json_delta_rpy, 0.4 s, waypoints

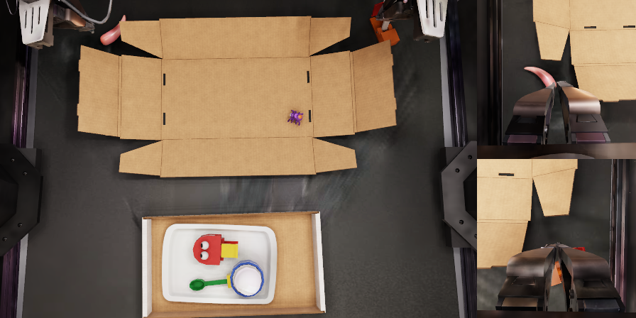R 316 -251 94, 5 42 -91, 100 2 6, 0. L 303 270 94, 0 -41 -91, -100 0 0, 0. Camera -10 5 717, 12 0 -99, 0 -100 0

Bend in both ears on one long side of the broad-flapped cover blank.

{"right": {"position": {"x": -0.3, "y": -0.1, "z": 0.1}, "rotation": {"roll": 0.0, "pitch": 0.1, "yaw": 0.0}}, "left": {"position": {"x": 5.6, "y": -1.4, "z": 1.8}, "rotation": {"roll": -0.6, "pitch": 0.0, "yaw": 0.6}}}
